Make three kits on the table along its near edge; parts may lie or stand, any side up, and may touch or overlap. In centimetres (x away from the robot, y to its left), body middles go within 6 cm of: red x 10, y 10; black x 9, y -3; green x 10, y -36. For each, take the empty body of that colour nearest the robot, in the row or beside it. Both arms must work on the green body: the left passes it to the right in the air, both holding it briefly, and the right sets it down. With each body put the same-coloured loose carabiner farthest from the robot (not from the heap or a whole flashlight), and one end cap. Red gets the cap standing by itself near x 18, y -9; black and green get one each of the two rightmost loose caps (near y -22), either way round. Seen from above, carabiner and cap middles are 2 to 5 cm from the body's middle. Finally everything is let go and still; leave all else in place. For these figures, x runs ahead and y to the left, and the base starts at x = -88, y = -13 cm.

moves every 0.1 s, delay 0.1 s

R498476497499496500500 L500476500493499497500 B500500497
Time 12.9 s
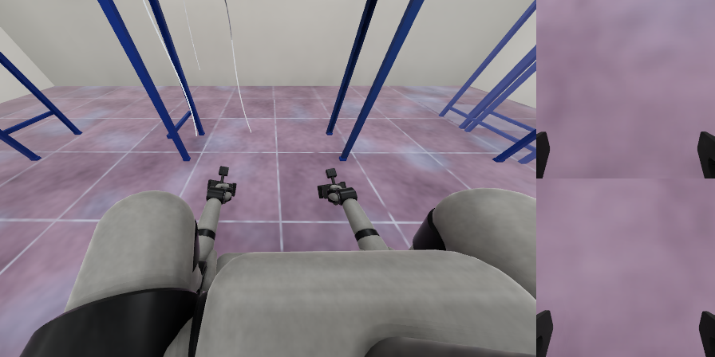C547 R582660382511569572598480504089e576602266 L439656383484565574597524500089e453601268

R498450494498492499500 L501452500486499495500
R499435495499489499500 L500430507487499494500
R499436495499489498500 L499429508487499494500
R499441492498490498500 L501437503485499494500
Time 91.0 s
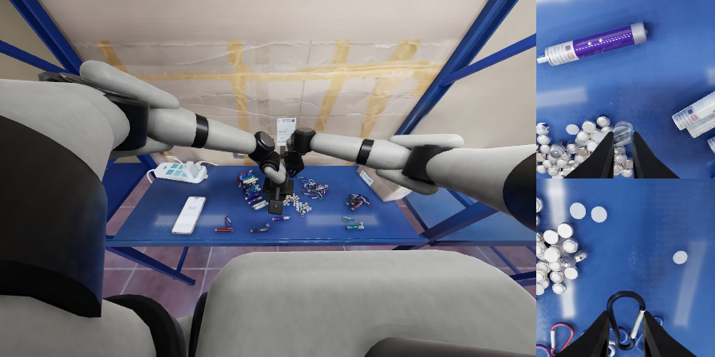C547 R525622366499600500496500600020e580550303 L508623332501600499401501516011e447522296

L474498495
R494499492500495500500 L472499495501499500490
R489498484500491500500 L471497492
R486498480500489500500 L463497490500500500504
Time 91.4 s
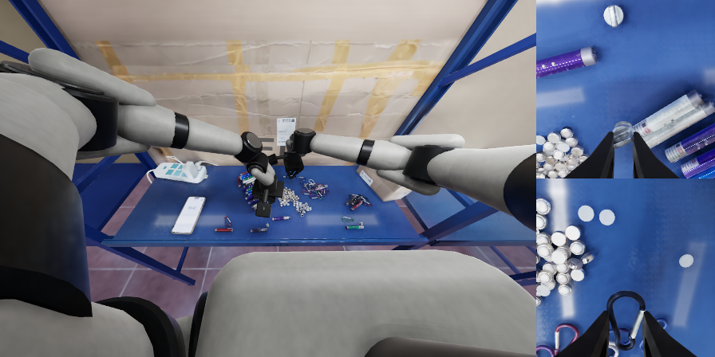C547 R523623362499600499491501600020e581549302 L497622327501600500401501516011e440518291

R492497490501492500500 L474498496
R491496489501491500500 L476499494
R488497484501489500500 L473500490500501499490
R482497478501486500500 L463500488
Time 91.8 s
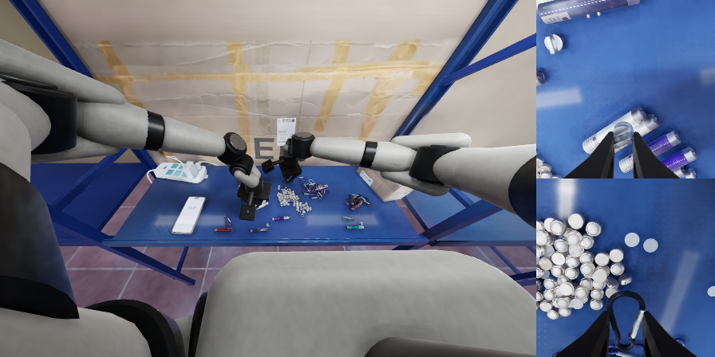C547 R519622355499600499478501597020e583548302 L485621325500600500401500517011e435515285

R489497488501491500500 L475500494500499500504
R490496489501491500500 L477500494
R487496485501488500500 L472501491
R483497478501486500500 L462501489500500500490
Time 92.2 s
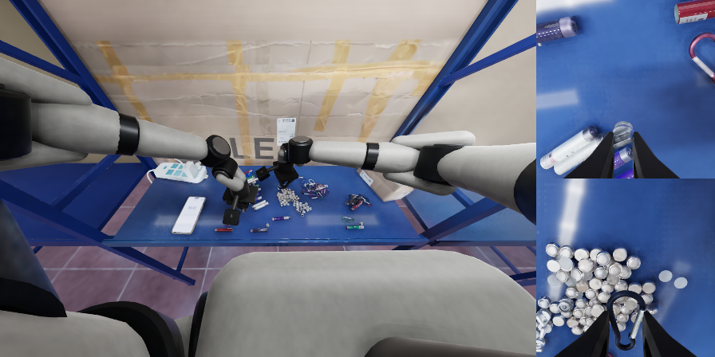C547 R513621348499600498464502593020e583547301 L474621322500600500401500516011e430513279

R489498488501491500500 L476500493
R488498487502490500500 L478500493500500499504e489500486
R484498482502487500500 L473501490e488500483
R481499477501485500500 L468502490
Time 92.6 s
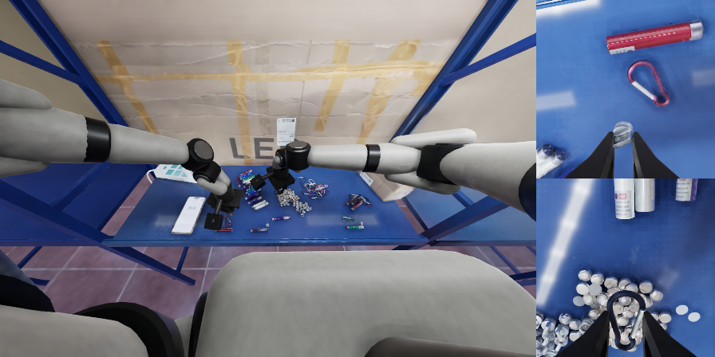C547 R508621339500600498450502587020e583546301 L463621319500600501401500517011e426512273

R481498479501485501500 L472509491499499500490
R477498476502483501500 L476515492
R478498478501486501500 L481515493499499499504
R477498478501486501500 L490517494
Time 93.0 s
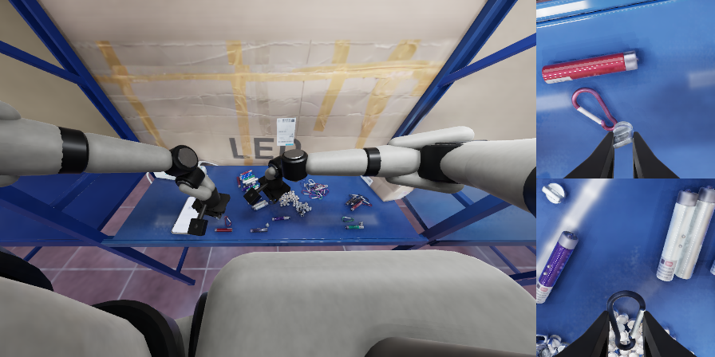C547 R503622331501600497436502577020e582545301 L454624317500600500401500517011e424513269

R477497477502484501500 L496519498
R478498477501485501500 L498518498500500500490
R479505480501485501500 L500515498
R480513480502483501500 L502514501500501499504
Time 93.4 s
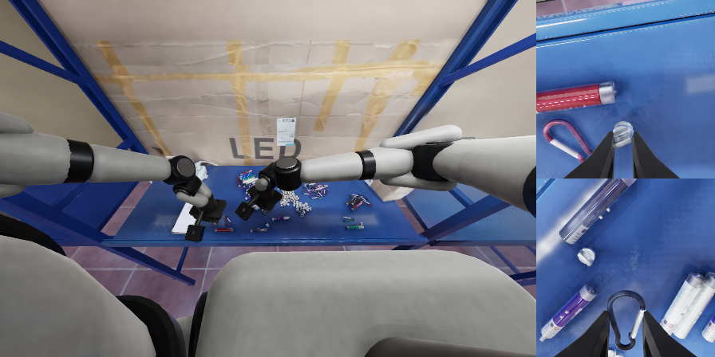C547 R495622321500600498422501562020e579545302 L451631315499600500401499515011e423516270

R486511485501488501500 L502510501
R491514496501493501500 L503505500500500499514
R495521502501493501500 L503501501501500499511
R495520501501495501500 L503490501501500499507
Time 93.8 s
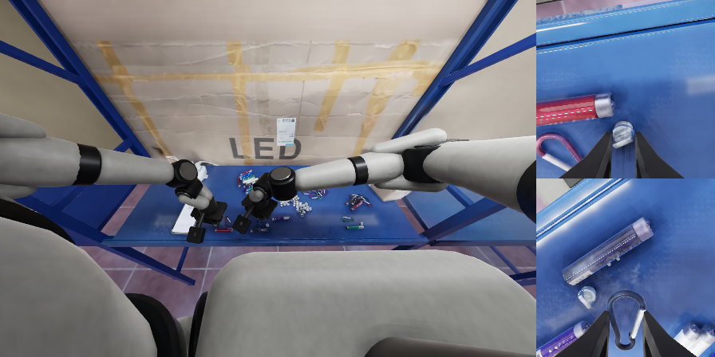C547 R493628317501600499414501552020e576547303 L451633315499600499401499515017e423517271

R496516499 L502480501
R495507502501499502514 L500469501
R496502502501499501511 L497464501
R496500501501498501507 L498471501
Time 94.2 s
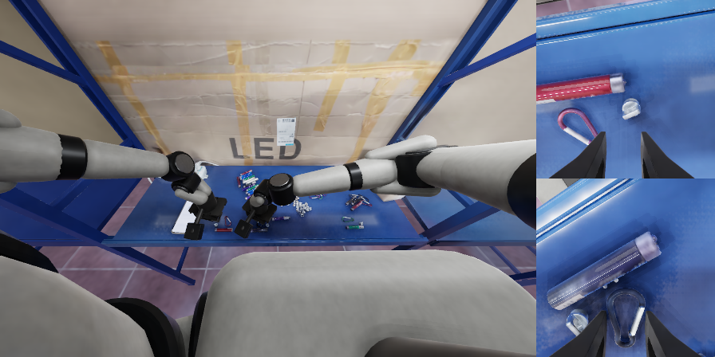C547 R492633316501600498413501550026e575550303 L452625315501600499401501516020e423513268

R497483501 L499469503501500501540
R497466502 L499462501500500500540
R497457502501499501540 L499468503501500500536
R499462507502500500540 L498480504502500500517
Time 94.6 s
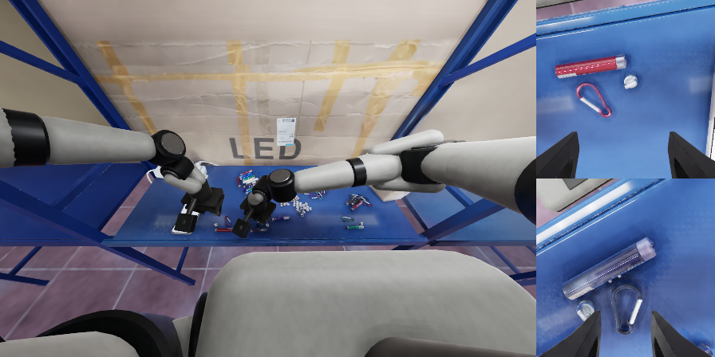C547 R491623315499600498412500548044e576546303 L452610316500600500401500516063e423507262

R502471503501501499526 L500491499500500500507
R500476503501501500507 L500493499
R500482504 L499494501
R500486503 L499496501
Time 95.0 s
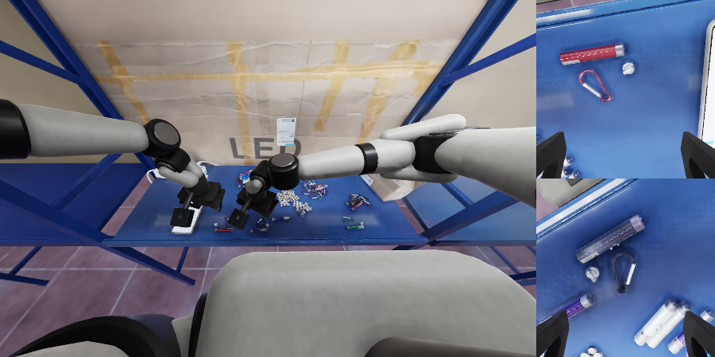C547 R491615316500600499412501548069e577540303 L452607315501600499401501516069e423505260

R500487502 L499498501
R499487503e499485500
R499488503e499484500
R499489505
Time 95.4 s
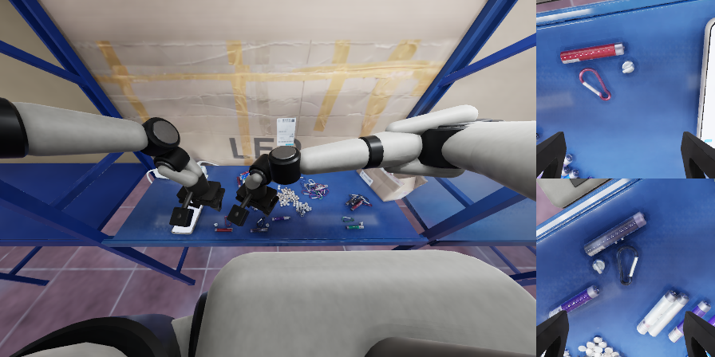C547 R491609316501600499412501548069e578537303 L452607315501600500401501516069e423505260

R499491504
R498491502
R498491503
R499493503
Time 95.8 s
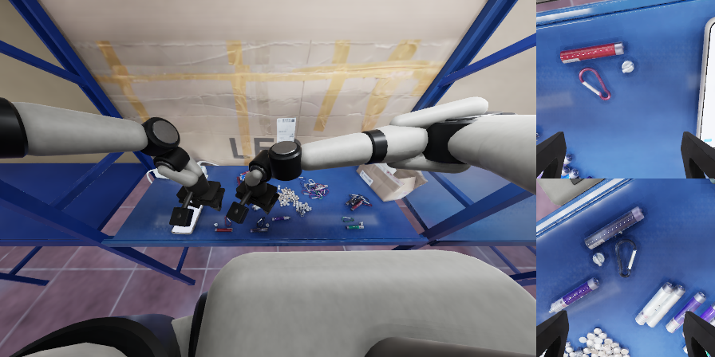C547 R491607316500600499412501548069e578534303 L452607315501600500401501516069e423505260

R499496503e499493500
R499497502
R498498503
R497499502
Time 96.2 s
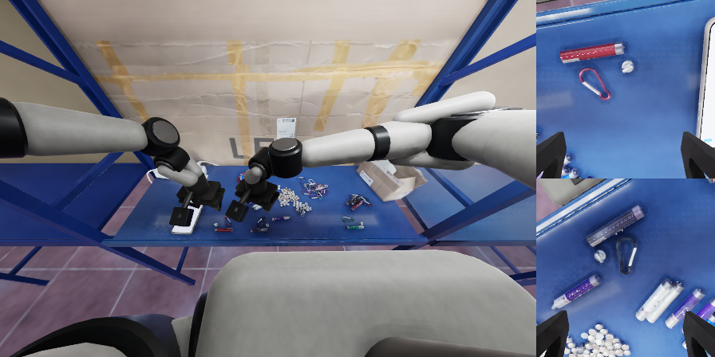C547 R492606316501600499413501549069e578533303 L452607315501600500401501516069e423504260

R497499502
R499499502
R500499502
R499499502
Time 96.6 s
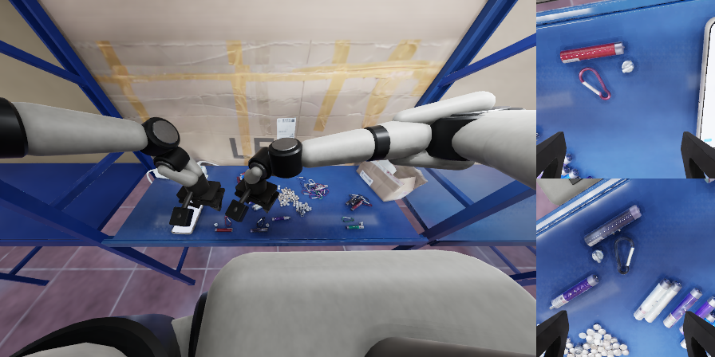C547 R491606316500600499413500549069e578533303 L452607315501600500401501516069e423504260

hold
hold
hold
hold
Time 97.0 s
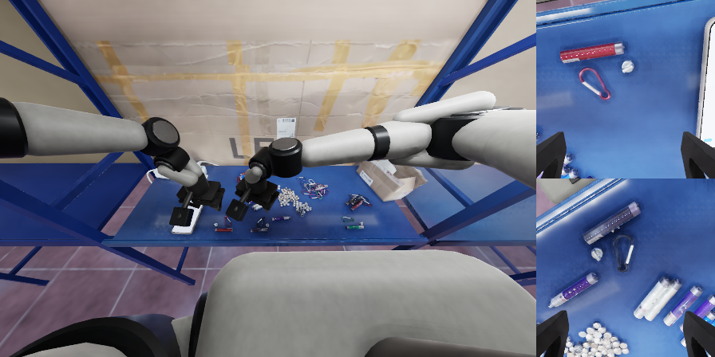C547 R491606317500600499413500549069e578533303 L452607315501600500401501516069e423504260

hold
hold
hold
hold
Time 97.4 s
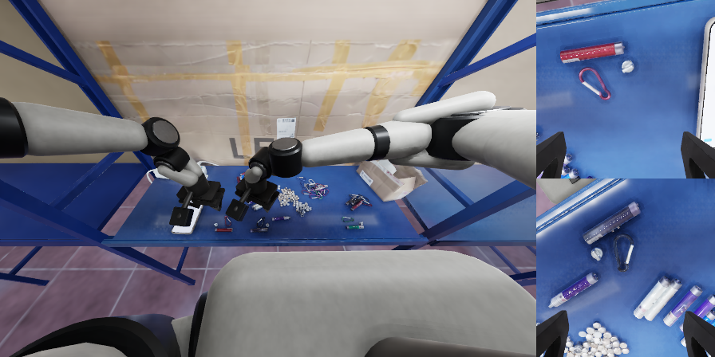C547 R491606317500600499413500549069e578533303 L452607315501600500401501516069e423504260

hold
hold
hold
hold
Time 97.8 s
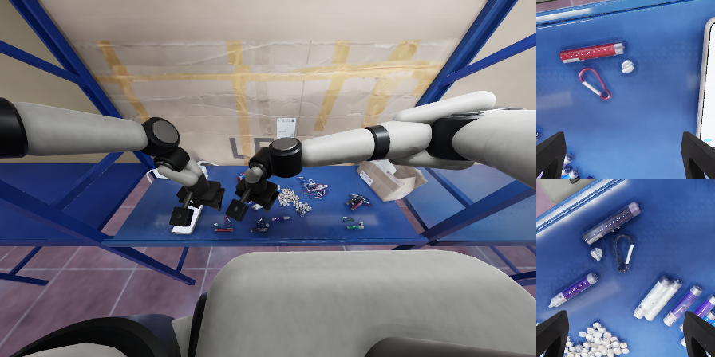C547 R491606317500600499413500549069e578533303 L452607315501600500401501516069e423504259

hold
hold
